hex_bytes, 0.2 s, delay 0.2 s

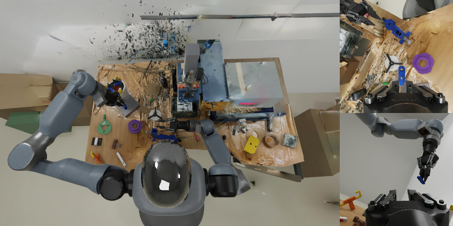R -92 1041 334, -99 -17 1, 8 -43 90, 24. L -270 979 428, 35 93 8, -80 34 -50, 13. Camera 1283, -1 93 36, 100 1 0

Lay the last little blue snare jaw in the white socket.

8017FC805800800800C1576A7FE7ED7B87A2857FFF
